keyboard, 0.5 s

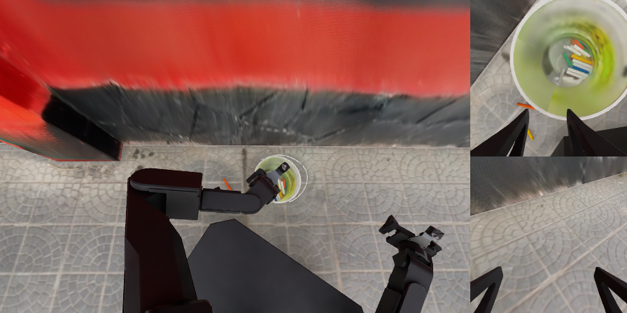R 620 693 -32, 55 53 65, 81 -15 -56, 99. L 120 696 126, 18 94 30, 66 11 -74, 42. Base. Camera 950, 2 95 31, 100 -2 0

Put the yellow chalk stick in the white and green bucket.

L> a135 f29 s32 k6 q18 j3
